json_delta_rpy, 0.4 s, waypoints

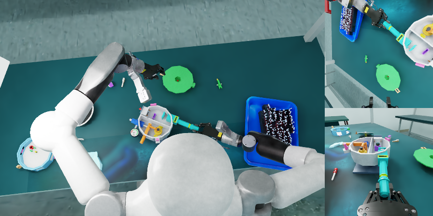R 335 -133 85, 45 85 -28, 88 -47 0, 22. L 536 30 299, 13 -58 -80, -16 79 -59, 32. Camera 8 51 1260, 36 -2 -93, -9 -100 -1

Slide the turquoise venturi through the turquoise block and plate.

{"right": {"position": {"x": 8.5, "y": 15.6, "z": 1.8}, "rotation": {"roll": 0.2, "pitch": -0.2, "yaw": 0.1}, "grip": 0.00}, "left": {"position": {"x": -0.1, "y": 0.0, "z": 0.0}, "rotation": {"roll": 0.0, "pitch": -0.1, "yaw": 0.1}, "grip": 0.47}}
